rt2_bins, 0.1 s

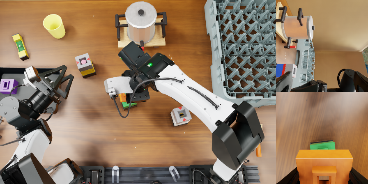R 272 62 136, -2 38 -92, 98 19 6, 52. L 312 250 221, 77 -64 0, 0 0 100, 71. Camera 33 24 898, 30 0 -95, -1 -100 -1

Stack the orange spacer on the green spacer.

0 128 129 122 114 127 132 142 128 128 129 128 128 128 57
